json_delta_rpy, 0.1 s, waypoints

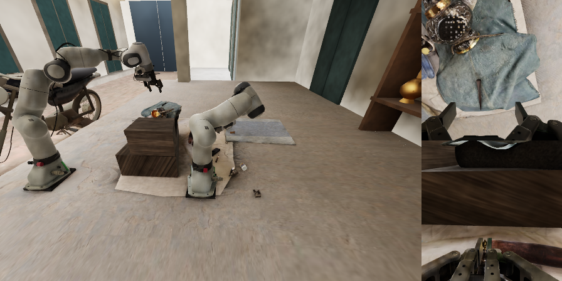R 451 -373 71, -24 91 -33, 97 25 -1, 10. L 537 -60 415, 29 -8 -95, 26 97 0, 88. Camera -814 -565 745, 87 5 -49, 5 -100 0

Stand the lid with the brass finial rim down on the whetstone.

{"right": {"position": {"x": -0.9, "y": -0.8, "z": 0.9}, "rotation": {"roll": -0.3, "pitch": -0.2, "yaw": -0.3}, "grip": 0.00}, "left": {"position": {"x": 0.8, "y": -0.1, "z": -0.1}, "rotation": {"roll": 0.1, "pitch": 0.1, "yaw": 0.0}}}
